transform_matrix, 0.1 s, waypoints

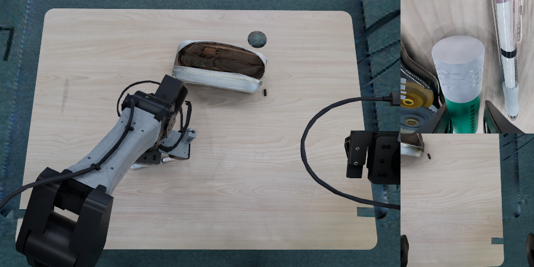R 279 -283 314, 47 -2 -88, -1 -100 2, 98. L 339 126 22, 1 27 -96, -100 3 0, 29. Camera 143 2 867, 26 -1 -96, 0 -100 2
right matrix: 0.881 -0.011 0.473 0.279 -0.001 -1.000 -0.023 -0.283 0.473 0.020 -0.881 0.314; gripper: 0.098
left matrix: -0.031 -1.000 0.006 0.339 -0.963 0.031 0.266 0.126 -0.266 0.002 -0.964 0.022; gripper: 0.029

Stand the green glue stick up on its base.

right matrix: 0.881 -0.011 0.474 0.279 -0.001 -1.000 -0.023 -0.283 0.474 0.020 -0.880 0.314
left matrix: -0.032 -0.999 0.003 0.334 -0.966 0.031 0.257 0.123 -0.257 0.005 -0.966 0.017; gripper: 0.028
